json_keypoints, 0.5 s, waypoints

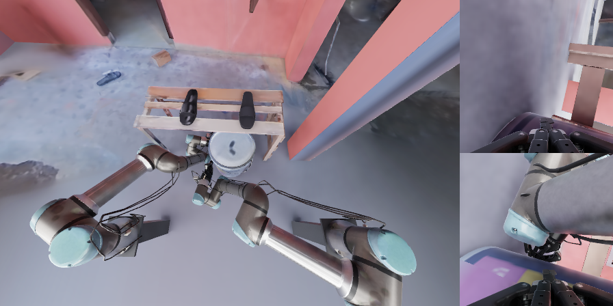R 454 151 140, 93 -19 -32, 35 18 92, 1. L 640 61 43, 0 -92 -40, 22 -39 89, 0. Camera 104 4 1178, 38 1 -92, 1 -100 -1
{"right": {"points": [342.5, 173.5, 177.8, 450.4, 149.3, 130.3, 457.6, 152.9, 149.2]}, "left": {"points": [640.9, 171.2, 90.7, 642.6, 57.3, 51.7, 638.3, 65.1, 33.8]}}

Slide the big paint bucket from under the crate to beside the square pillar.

{"right": {"points": [344.5, 167.1, 179.5, 452.5, 143.0, 132.0, 459.5, 146.6, 150.3]}, "left": {"points": [637.4, 168.1, 96.1, 639.7, 54.4, 56.7, 635.4, 62.3, 38.7]}}
